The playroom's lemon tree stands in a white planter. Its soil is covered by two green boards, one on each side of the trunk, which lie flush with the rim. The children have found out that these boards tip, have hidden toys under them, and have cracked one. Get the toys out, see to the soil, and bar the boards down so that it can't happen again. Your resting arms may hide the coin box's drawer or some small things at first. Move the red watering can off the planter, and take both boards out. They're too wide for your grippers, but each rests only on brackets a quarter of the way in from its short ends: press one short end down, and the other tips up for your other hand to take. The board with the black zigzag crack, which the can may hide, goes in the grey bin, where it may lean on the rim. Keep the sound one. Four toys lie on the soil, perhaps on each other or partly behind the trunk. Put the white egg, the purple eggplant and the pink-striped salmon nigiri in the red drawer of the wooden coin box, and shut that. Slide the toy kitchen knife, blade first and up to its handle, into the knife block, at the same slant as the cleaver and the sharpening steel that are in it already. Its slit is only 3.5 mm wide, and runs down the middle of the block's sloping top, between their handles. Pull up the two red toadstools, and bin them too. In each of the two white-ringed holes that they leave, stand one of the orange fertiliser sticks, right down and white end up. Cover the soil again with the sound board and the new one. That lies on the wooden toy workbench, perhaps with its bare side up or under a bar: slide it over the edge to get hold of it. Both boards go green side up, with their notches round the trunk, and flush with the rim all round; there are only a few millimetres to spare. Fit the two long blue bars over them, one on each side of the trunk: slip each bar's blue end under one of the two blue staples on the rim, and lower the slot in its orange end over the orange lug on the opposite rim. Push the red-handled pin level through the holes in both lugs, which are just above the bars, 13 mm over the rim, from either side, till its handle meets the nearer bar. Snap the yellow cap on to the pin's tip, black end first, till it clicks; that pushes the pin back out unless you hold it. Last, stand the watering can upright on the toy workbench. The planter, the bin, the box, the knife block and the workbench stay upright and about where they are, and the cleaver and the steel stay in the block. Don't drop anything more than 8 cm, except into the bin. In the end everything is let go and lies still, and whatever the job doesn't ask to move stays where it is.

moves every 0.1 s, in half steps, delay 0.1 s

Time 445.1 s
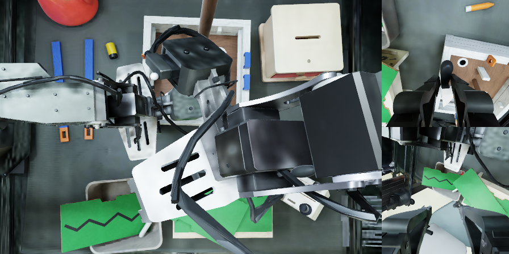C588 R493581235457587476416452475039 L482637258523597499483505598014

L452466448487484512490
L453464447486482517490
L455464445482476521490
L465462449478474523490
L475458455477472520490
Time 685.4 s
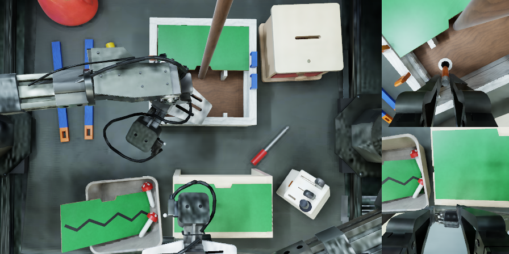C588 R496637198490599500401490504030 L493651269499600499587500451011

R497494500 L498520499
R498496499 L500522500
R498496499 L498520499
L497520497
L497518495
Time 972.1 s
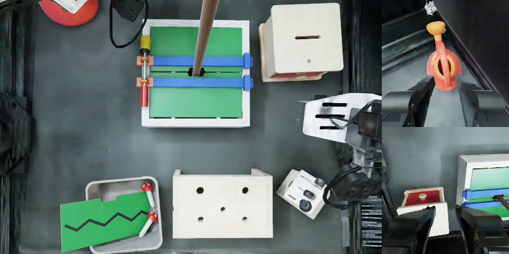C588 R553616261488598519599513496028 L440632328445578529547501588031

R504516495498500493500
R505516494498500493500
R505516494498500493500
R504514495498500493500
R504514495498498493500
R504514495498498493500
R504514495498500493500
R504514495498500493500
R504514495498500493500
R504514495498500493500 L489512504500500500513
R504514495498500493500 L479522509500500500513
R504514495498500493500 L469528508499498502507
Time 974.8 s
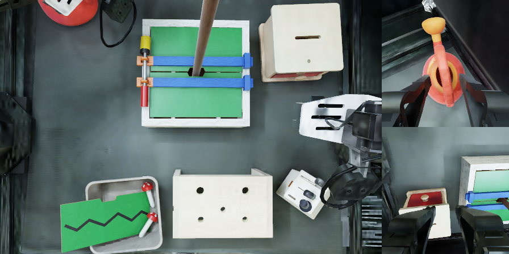C588 R554618261491598518600509497028 L432644332444578529546501589043

L491498498
L493496496
L493498496
L493496496
L493498496
L493496496
L494498498
L496498499
hold
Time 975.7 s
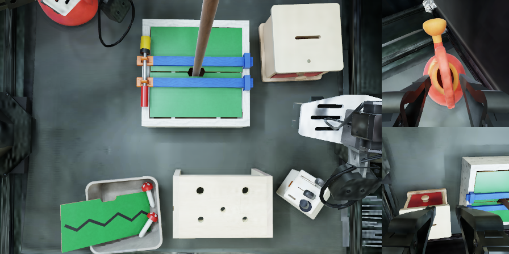C588 R554618261492598518600509497028 L431643332444578529546501589043

hold
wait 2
L498500499500500500460
L498500499500500500460
L500472497500500500471
L501446496500500500484
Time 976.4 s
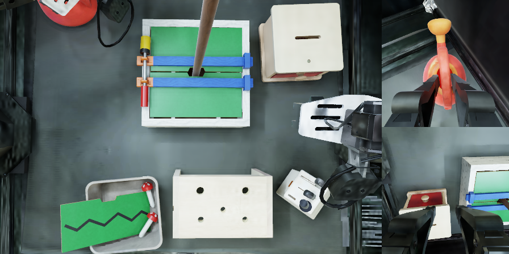C588 R554618261492598518600509497028 L430643331444578528546501589016

L508424488501502498485
L515414479500506497485
L529408454500514497490
L540406429501520498490
L549408413501526498490
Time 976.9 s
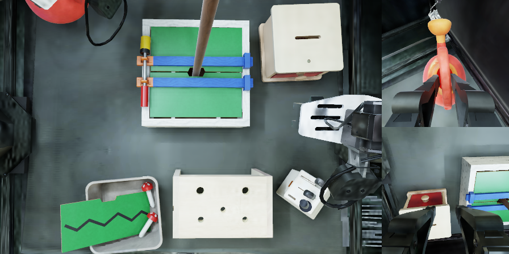C588 R554618261492598518600509497028 L431628326444578529548501588016

L551410407501528498490
L549414405501530498490
L549418403501532498490
L547434411501530498490
L544450421501528498490
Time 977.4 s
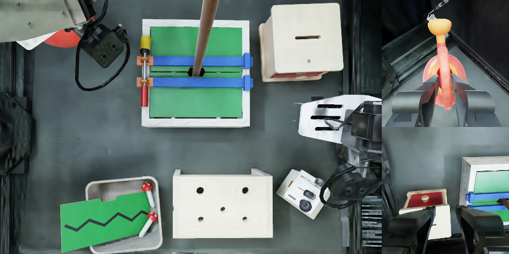C588 R554618261492598518600509497028 L440610306452578540565501576016

L541460427501528498490
L530472452500520500490
L531478448500522500490
L535480441500526500490
L544480427501532498490
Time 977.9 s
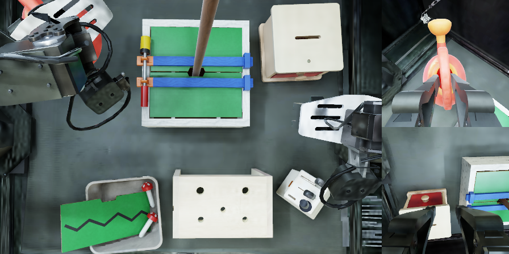C588 R554618261492598518600509497028 L446603292459578548577501564016

L546482421500536497490
L545486423501536498490
L539488430500532500490
L541490427500534500490
L544492427500534500490
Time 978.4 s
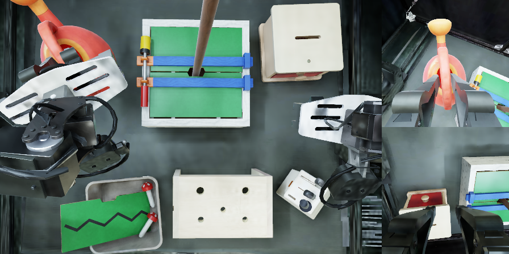C588 R554618261492598518600509497028 L454601277472578556590501543016

L543494429501532498490
L547496427500534500490
L550496427500534500490
L547498430502532501490
L551500428502534501490
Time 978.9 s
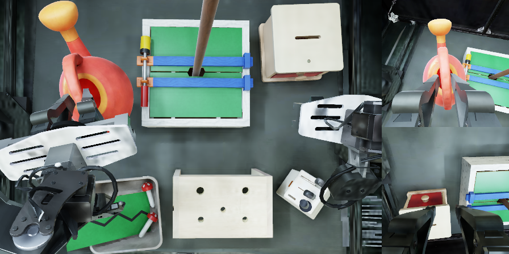C588 R554618261492598518600509497028 L462599262487579560598500521016

L554500428502536501490
L549500434501532498490
L553500432501532498490
L560500430500536500490
L555502436502532501490
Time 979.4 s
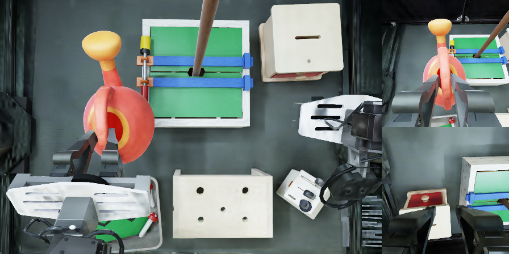C588 R554618261492598518600509497028 L471598249501578562600500498016

L555502436503532500490
L559500434501534498490
L555500439500532500490
L558498439500532500490
L563498436501536498490
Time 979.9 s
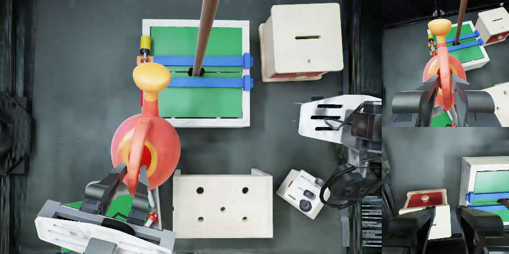C588 R554618261492598518600509497028 L482598237515579560597501474016

L556502440501532498490
L556500438500532497490
L562498434500536497490
L554498443500530497490
L551498444500528497490
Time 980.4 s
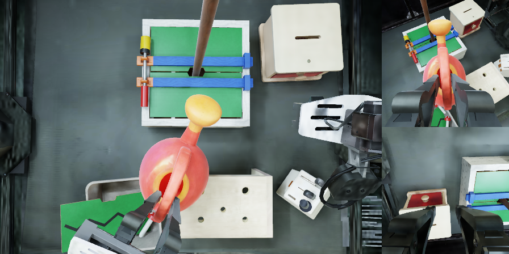C588 R554618261492598518600509497028 L494598226529578555588500452016

L554500441500530500490
L551500441500530500490
L547502445498528499490
L543504453498524499490
L539506457500520497490
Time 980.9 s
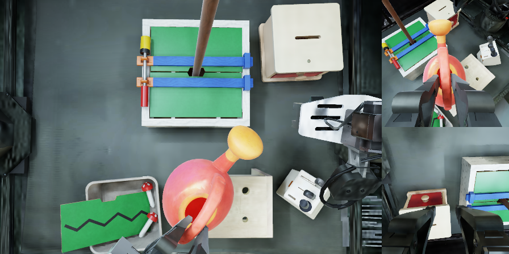C588 R554618261492598518600509497028 L504598217539579548577501436016

L534508463500516497490
L530510468498516499490
L526508472498514499490
L524508475498510499490
L520508480500508497490
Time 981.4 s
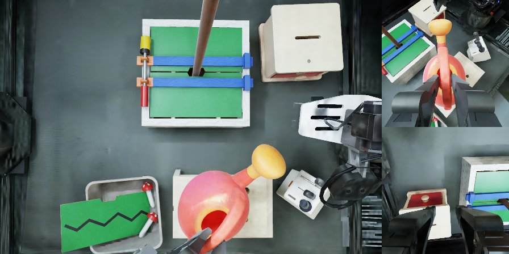C588 R554618261492598518600509497028 L510600212544579544570500429016

L517508483500508497490
L516510485498506499490
L515516486500506500490
L511510491
L512506492
